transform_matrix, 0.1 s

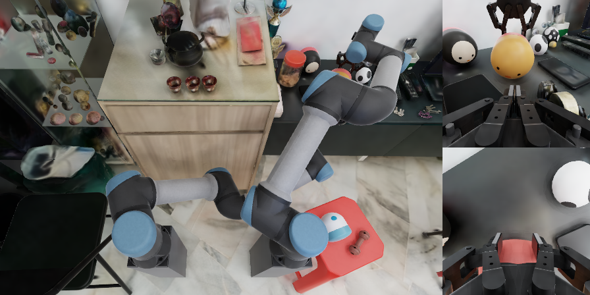R 823 -624 227, 15 -8 -98, -51 -86 -1, 41. L 618 -500 218, 79 -50 -35, -54 -84 0, 1. Camera -152 18 1104, 51 -2 -86, 0 -100 2
right matrix: 0.848 -0.506 0.155 0.823 -0.499 -0.862 -0.084 -0.624 0.176 -0.007 -0.984 0.227; gripper: 0.041
left matrix: 0.292 -0.540 0.789 0.618 -0.191 -0.842 -0.505 -0.500 0.937 -0.004 -0.349 0.218; gripper: 0.001

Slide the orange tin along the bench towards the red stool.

right matrix: 0.851 -0.507 0.137 0.802 -0.501 -0.862 -0.078 -0.614 0.157 -0.003 -0.988 0.227
left matrix: 0.310 -0.540 0.783 0.622 -0.205 -0.842 -0.500 -0.503 0.929 -0.005 -0.371 0.213; gripper: 0.000
